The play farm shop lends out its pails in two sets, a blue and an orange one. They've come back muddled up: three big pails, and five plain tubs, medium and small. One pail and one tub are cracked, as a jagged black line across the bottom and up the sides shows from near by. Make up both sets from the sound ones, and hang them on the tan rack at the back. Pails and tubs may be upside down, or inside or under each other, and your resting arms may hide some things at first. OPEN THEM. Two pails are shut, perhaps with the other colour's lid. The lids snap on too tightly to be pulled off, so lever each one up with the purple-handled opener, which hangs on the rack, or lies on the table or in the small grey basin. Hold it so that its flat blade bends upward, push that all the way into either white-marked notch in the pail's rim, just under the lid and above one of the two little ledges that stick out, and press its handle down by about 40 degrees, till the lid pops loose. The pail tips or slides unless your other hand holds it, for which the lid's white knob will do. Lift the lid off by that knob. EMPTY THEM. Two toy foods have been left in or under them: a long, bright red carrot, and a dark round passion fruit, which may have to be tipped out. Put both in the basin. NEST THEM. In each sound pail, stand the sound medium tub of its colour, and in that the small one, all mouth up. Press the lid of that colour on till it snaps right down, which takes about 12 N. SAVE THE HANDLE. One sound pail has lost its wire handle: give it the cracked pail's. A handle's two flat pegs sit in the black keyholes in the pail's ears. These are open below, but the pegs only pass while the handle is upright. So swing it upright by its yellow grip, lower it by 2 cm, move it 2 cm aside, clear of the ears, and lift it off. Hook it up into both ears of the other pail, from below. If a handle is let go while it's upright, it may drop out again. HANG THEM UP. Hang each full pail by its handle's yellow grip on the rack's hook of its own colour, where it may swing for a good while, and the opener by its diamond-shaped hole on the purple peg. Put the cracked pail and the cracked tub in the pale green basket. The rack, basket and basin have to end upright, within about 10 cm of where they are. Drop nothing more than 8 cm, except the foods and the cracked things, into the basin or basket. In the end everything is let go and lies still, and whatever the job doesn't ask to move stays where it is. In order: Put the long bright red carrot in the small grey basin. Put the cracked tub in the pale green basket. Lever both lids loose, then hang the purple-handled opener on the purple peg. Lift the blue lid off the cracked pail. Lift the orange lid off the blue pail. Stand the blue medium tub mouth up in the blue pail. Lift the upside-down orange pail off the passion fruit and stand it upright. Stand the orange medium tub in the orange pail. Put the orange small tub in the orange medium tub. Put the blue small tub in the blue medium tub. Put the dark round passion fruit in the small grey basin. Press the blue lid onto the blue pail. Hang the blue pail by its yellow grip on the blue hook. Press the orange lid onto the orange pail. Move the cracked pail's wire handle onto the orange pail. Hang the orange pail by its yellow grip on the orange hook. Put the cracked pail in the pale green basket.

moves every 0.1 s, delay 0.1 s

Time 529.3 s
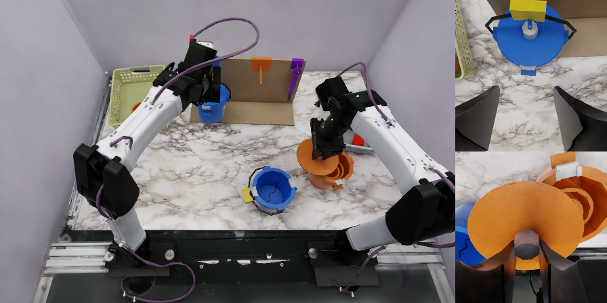C561 R571678339500598521600500497026 L483658385505565576600501493066

R500503501
hold
hold
hold
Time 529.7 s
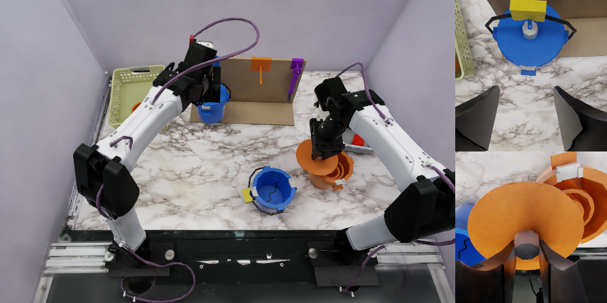C561 R571679339500598519600500497026 L483658385505565576600501493066

hold
R507500500501500500490
R513500499502500500490
R524501499504500499490
R528501497505499499490
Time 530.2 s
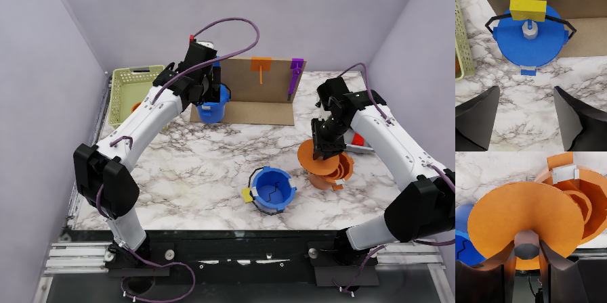C561 R574680340501598519600500496026 L483658385505565576600501493066

R523497498506498499490
R519495499506497499490
R516496501506497499490
R516498500505498499490
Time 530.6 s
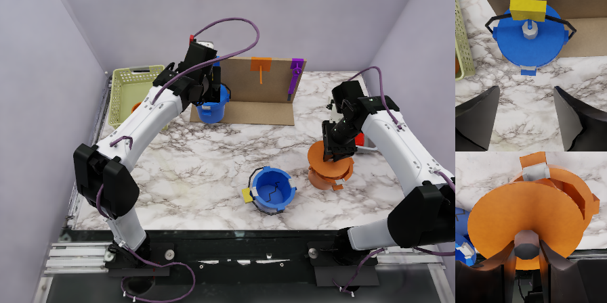C561 R582681339502598522600499496026 L483658385505565576600501493066

R515498499505498499490
R510496500505498500490
R506498500504498500490
R504500500504498500490
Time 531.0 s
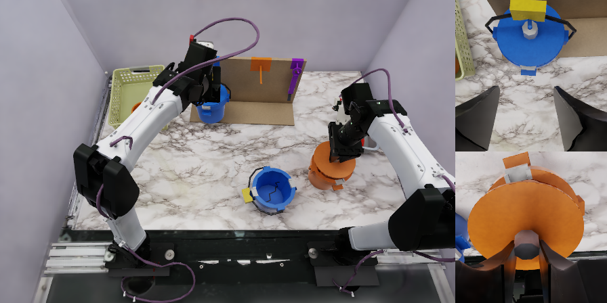C561 R586682339503597524600498496026 L483658385505565576600501493066

R503504500503499500490
R502504500503499500490
R501502501504499500490
R500499501504499501490
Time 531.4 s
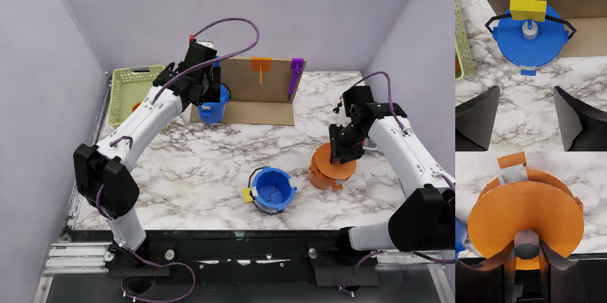C561 R587684338503597523600498497026 L483658385505565576600501493066

R499497501504499501490
R499495501504500501490
R499495501503500500490
R499495500503500500490
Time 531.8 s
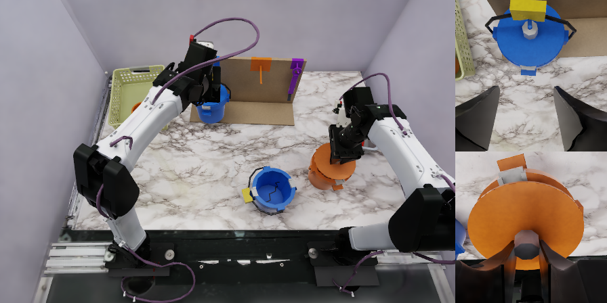C561 R587685339502597524600498497026 L483658385505565576600501493066

R499495499
R499496499
R499497500
hold
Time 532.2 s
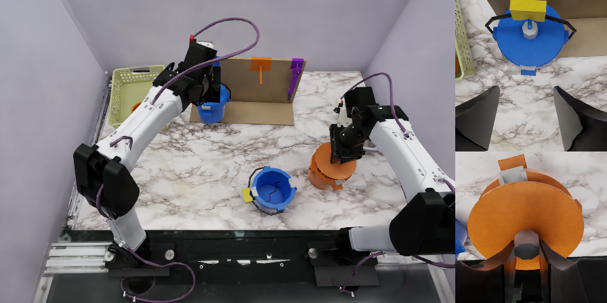C561 R587683339502596527600498497026 L483658385505565576600501493066

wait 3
R500503500
R500504500
R500507500
R500509500
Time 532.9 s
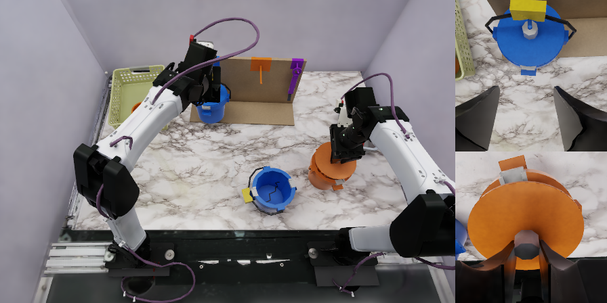C561 R587684339502596527600498497026 L483658385505565576600501493066

R500508499
R500506499
R500503498
R500501497
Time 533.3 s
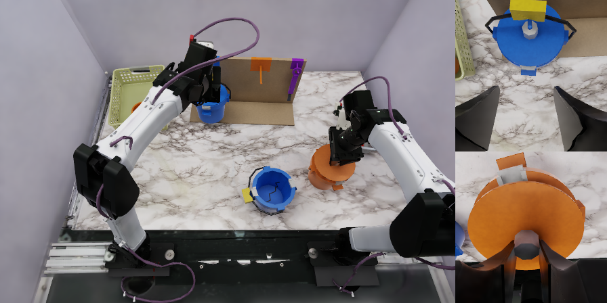C561 R587686338502597526600498497026 L483658385505565576600501493066

R500502497
R500502498
R500504498
R500505499
